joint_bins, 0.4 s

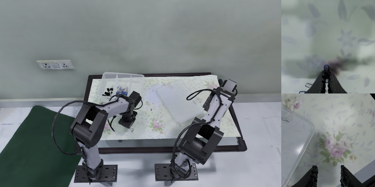R joints -37 87 70 -54 0 -1, 269 -407 136, 25 -20 -95, -61 -79 1, 30. L joints -32 104 62 -48 0 -94, 258 38 13, -1 0 -100, 87 -48 0, 6. Camera -153 -37 938, 56 0 -83, -2 -100 -2

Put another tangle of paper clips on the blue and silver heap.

128 128 128 128 128 128 82 128 119 148 100 128 128 6
